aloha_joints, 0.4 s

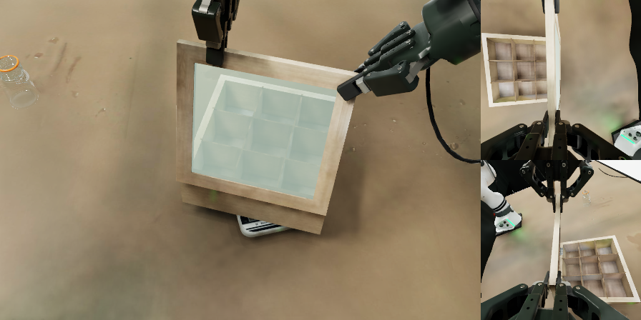R joints 9 -26 27 -149 74 131 -82, 323 -138 314, 0 72 -70, 93 -26 -26, 13. L joints -24 26 -34 -81 5 92 48, 369 27 325, -25 7 -97, -93 25 26, 13. Camera -125 -1 778, 59 -1 -81, 0 -100 1
[-0.423, 0.445, -0.589, -1.417, 0.080, 1.599, 0.844, 0.15, 0.157, -0.448, 0.477, -2.594, 1.283, 2.278, -1.424, 0.14]

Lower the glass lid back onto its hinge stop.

[-0.423, 0.449, -0.589, -1.414, 0.083, 1.600, 0.847, 0.00, 0.162, -0.468, 0.462, -2.611, 1.279, 2.267, -1.426, 0.45]
